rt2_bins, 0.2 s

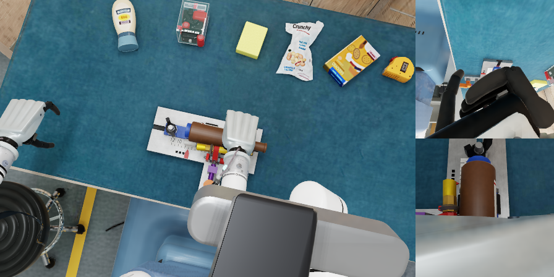R 417 -3 97, 3 50 -87, 100 -3 2, 0, tips -28 96 126, -33 110 128, -30 80 72, -46 83 67, -64 89 60. L 322 417 190, 6 -57 -82, 99 11 0, 71, tips 36 59 138, 39 144 136, 32 81 71, 49 85 65, 65 90 57. Camera 194 1 1125, 19 4 -98, 20 -98 0

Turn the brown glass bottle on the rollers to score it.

0 123 129 129 128 128 128 255 128 128 128 128 128 128 128 128 128 128 128 128 128 128 128 128 128 128 128 128 128 54 128 128 128 128 128 128 128 128 128 128 128 128 128 128 128
